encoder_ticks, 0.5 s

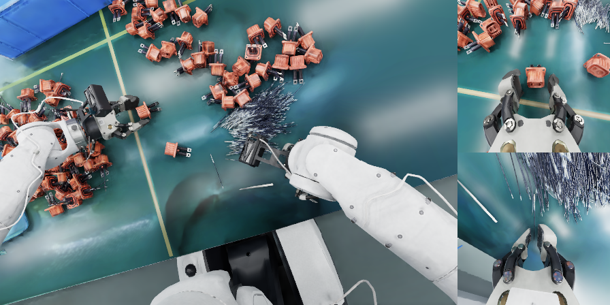R joints -107 -34 80 -121 -53 -17 65, 241 -285 12, 15 17 -97, 77 -64 0, 12. L joints 33 -72 -10 -37 66 -45 24, 489 42 27, 14 -85 -50, -99 -16 0, 52. Camera 209 -269 713, 14 17 -98, -32 -93 -21
827,1660,2956,675,1439,1852,2787,12,2421,1229,1935,1630,2801,1532,2323,52

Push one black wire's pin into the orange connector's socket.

837,1655,2948,685,1440,1846,2789,0,2416,1224,1945,1641,2800,1530,2339,0
